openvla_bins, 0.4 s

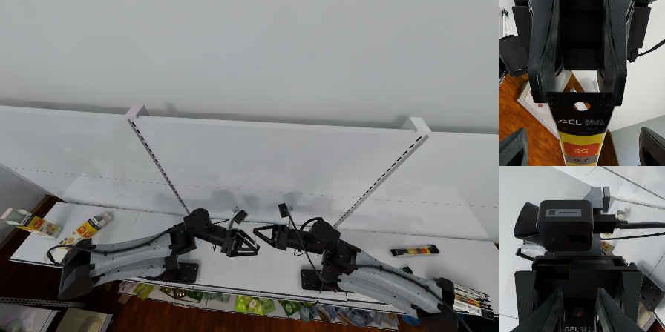R 28 203 585, -98 -15 16, 12 24 96, 24. L 15 252 573, 94 27 -18, -11 -26 -96, 75. Camera 882, 0 -62 -78

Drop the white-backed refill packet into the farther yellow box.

128 128 128 128 128 128 53 128 128 128 128 129 128 198
